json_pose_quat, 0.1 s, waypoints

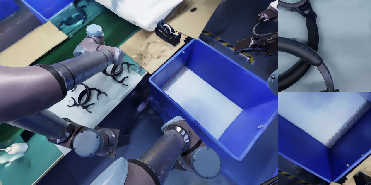R 376 -320 434, 48 -1 -88, 3 100 0, 87. L 450 347 63, -20 15 -97, -81 53 25, 11. Camera 63 -19 798, 33 12 -94, 14 -99 -8
{"right": {"position": [0.376, -0.320, 0.434], "rotation": [0.246, 0.012, 0.969, -0.002], "gripper": 0.087}, "left": {"position": [0.450, 0.347, 0.063], "rotation": [0.052, 0.469, -0.874, -0.114], "gripper": 0.011}}

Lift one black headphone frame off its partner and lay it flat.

{"left": {"position": [0.461, 0.364, 0.064], "rotation": [0.063, 0.416, -0.902, -0.094], "gripper": 0.000}}
